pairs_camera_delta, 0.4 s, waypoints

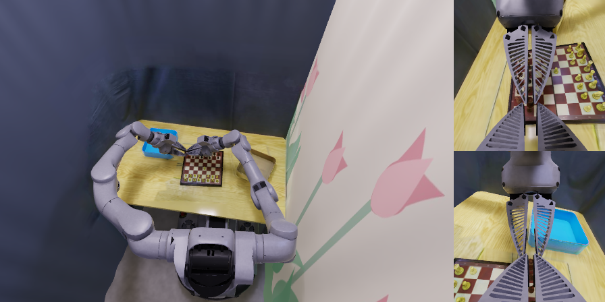R -220 6 1464, -81 21 55, 3 -92 40, 8. L -247 10 1475, 59 33 73, -4 92 -39, 20. Camera 1333, 3 -55 -83

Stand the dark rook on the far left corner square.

R: position x=+0 y=+0 z=+0 grip=-4 | L: position x=+7 y=+1 z=+3 rotation rx=+0.0 ry=-0.1 rz=+0.1 grip=+2
